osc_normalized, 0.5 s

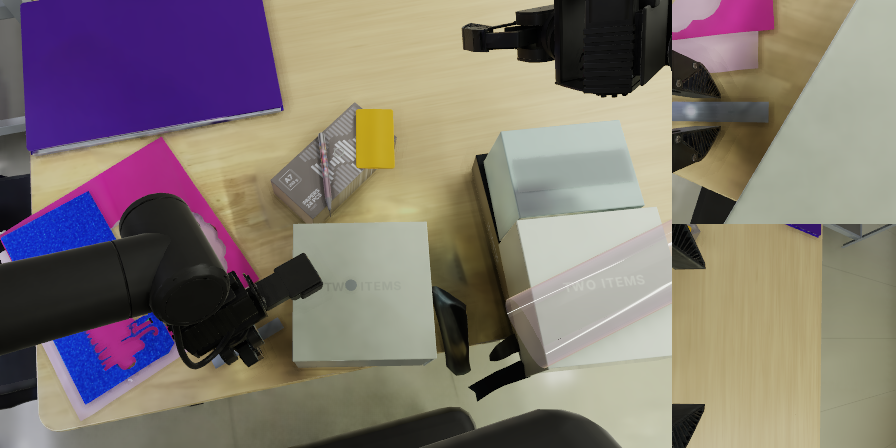R 588 -308 252, 66 0 -75, 0 -100 1, 108. L 294 123 13, -1 0 -100, -94 -34 1, 28. Camera 154 17 880, 32 -7 -94, -21 -98 0

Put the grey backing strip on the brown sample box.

[0.000, 0.000, 0.000, 0.000, 0.000, 0.000, -1.00, 0.001, -0.002, -0.007, 0.000, 0.000, 0.000, 0.80]
